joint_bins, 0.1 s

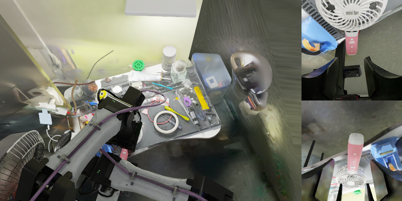R joints 73 122 99 -64 2 -99, 165 142 54, 5 2 -100, 14 99 3, 65. L joints -24 95 69 -65 0 -13, 224 139 84, -1 1 -100, -21 -98 -1, 47. Camera 51 29 846, 43 3 -90, 5 -100 -1

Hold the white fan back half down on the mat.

128 127 127 128 128 128 191 128 128 128 128 128 128 137
